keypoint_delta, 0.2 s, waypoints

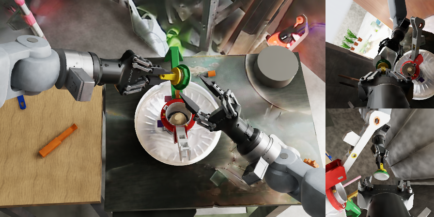R 64 769 425, -73 -42 54, 55 -83 11, 72. L 12 742 438, 83 50 23, -30 76 -58, 14. Camera 959, 0 90 44, 100 0 0

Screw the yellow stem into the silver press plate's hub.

R483511509502482502521485500 L500501499505488509496509493
